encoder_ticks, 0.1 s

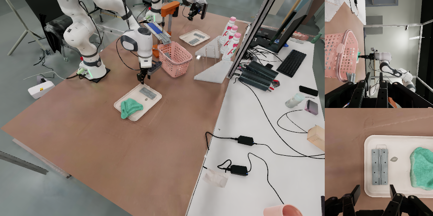R joints 14 0 -10 -148 -3 148 17, 439 -499 111, 0 -3 -100, -18 -98 3, 68. L joints -19 14 1 -126 -103 101 51, 503 114 334, 2 -100 0, 0 0 100, 23. Camera 845 -1154 858, -22 54 -81, 90 44 5
2210,2050,1929,361,2018,3731,2236,68,1830,2209,2063,614,871,3202,2633,23

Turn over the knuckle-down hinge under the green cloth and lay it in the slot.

2205,2073,1924,364,2043,3752,2208,68,1830,2209,2063,614,871,3202,2633,22
